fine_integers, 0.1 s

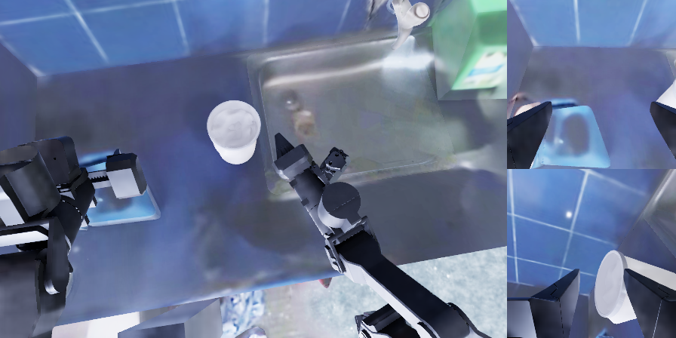R 379 -89 188, 93 33 -14, -2 -34 -94, 38. L 354 236 291, 76 2 -65, 3 -100 0, 86. Camera 144 3 812, 29 -4 -96, -14 -99 0
37891,-8857,18786,-16616,8140,-11281,3849,35438,23586,29093,-28433,-396,-13089,8586

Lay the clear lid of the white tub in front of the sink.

38138,-6347,16820,-14730,8664,-9773,2996,35440,23586,29097,-28425,-397,-13105,8586
